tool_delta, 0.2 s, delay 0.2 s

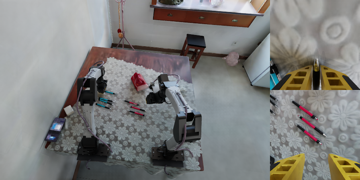R 126 817 474, -38 91 14, 90 34 26, 36. L -234 956 645, 0 100 -2, 26 1 97, 10. Camera 968, 2 82 57, 100 -3 0

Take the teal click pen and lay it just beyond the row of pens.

R498501501500499500501 L500499501500500500513
